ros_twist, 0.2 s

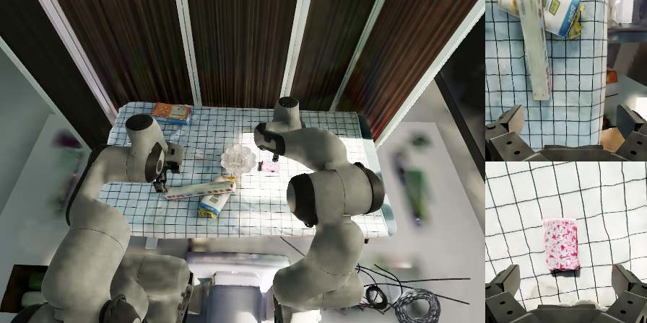R 574 -153 152, 0 1 -100, -99 15 0, 85. L 327 261 306, 0 0 -100, -100 -3 0, 85. Camera -116 -28 1201, 51 2 -86, 7 -100 2

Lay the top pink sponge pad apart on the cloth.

right_twist: {linear: {x: 0.051, y: 0.027, z: -0.034}, angular: {x: -0.03, y: 0.00, z: -0.06}}
right_gripper: {position: 0.085}
left_twist: {linear: {x: 0.000, y: 0.000, z: 0.000}, angular: {x: 0.00, y: 0.00, z: 0.00}}
left_gripper: {position: 0.085}
